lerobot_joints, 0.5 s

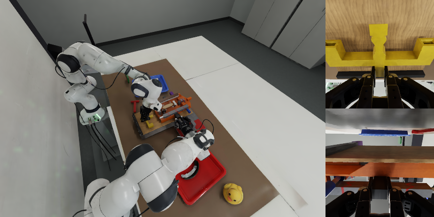R joints -9 35 19 -108 89 102 35, 586 -63 123, -2 100 1, -100 -2 -2, 25. L joints -57 9 11 -113 -16 105 -35, 338 26 111, -39 1 -92, -1 -100 -1, 17. Camera 245 -528 951, 26 55 -79, 90 -43 0
{"right_j1.pos": -9.3, "right_j2.pos": 35.3, "right_j3.pos": 19.2, "right_j4.pos": -108.3, "right_j5.pos": 88.9, "right_j6.pos": 102.0, "right_j7.pos": 35.3, "right_grip.pos": 29, "left_j1.pos": -57.1, "left_j2.pos": 8.8, "left_j3.pos": 10.8, "left_j4.pos": -112.8, "left_j5.pos": -16.0, "left_j6.pos": 105.2, "left_j7.pos": -35.5, "left_grip.pos": 19}

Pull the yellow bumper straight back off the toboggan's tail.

{"right_j1.pos": -9.1, "right_j2.pos": 35.4, "right_j3.pos": 19.2, "right_j4.pos": -108.8, "right_j5.pos": 89.3, "right_j6.pos": 102.8, "right_j7.pos": 36.0, "right_grip.pos": 0, "left_j1.pos": -56.2, "left_j2.pos": 9.6, "left_j3.pos": 10.4, "left_j4.pos": -111.3, "left_j5.pos": -16.8, "left_j6.pos": 104.4, "left_j7.pos": -35.0, "left_grip.pos": 0}
